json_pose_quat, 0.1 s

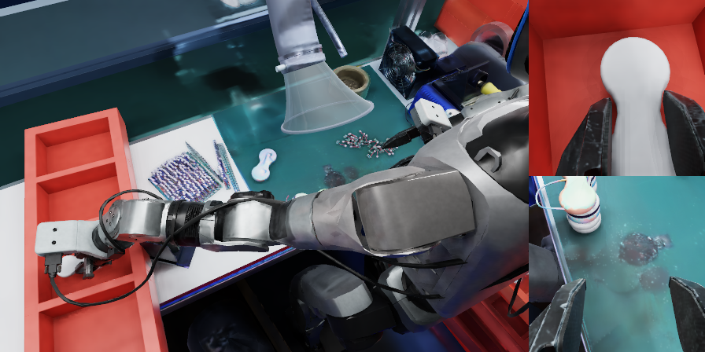R 169 -50 101, 29 76 -58, 93 -37 -3, 43. L 238 519 44, 21 66 -72, 97 -24 6, 24. Camera -83 324 642, 49 -23 -84, -43 -91 0
{"right": {"position": [0.169, -0.050, 0.101], "rotation": [0.268, -0.739, -0.493, -0.372], "gripper": 0.043}, "left": {"position": [0.238, 0.519, 0.044], "rotation": [0.209, -0.725, -0.578, -0.311], "gripper": 0.024}}

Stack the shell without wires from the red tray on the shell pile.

{"right": {"position": [0.169, -0.060, 0.102], "rotation": [0.277, -0.725, -0.493, -0.394], "gripper": 0.044}, "left": {"position": [0.241, 0.519, 0.058], "rotation": [0.220, -0.730, -0.567, -0.314], "gripper": 0.000}}
